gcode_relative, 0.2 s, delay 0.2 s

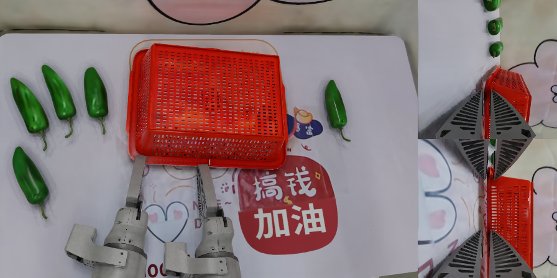R 442 -20 21, 95 -10 -31, 30 -7 95, 14. L 477 106 27, 90 -29 -32, 31 -8 95, 14. Camera 328 129 799, 23 -21 -95, -17 -97 18

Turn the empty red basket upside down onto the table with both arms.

T1 G91 G1 X0.4 Y0.0 Z-0.4 A0.0 B0.0 C0.0 S14.1
T2 G91 G1 X0.5 Y0.7 Z0.4 A0.0 B0.0 C0.0 S14.2
